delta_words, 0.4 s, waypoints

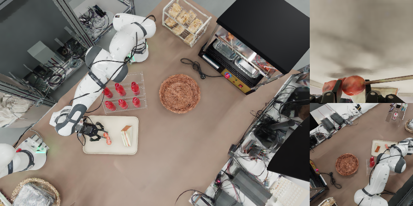R -344 1181 28, 74 61 -27, 29 8 95, 34. Camera 1214, 0 98 21, 100 0 0

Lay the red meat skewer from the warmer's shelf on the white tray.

R left 5 down 5 near 4 cw 1 tipleft 1 close 34
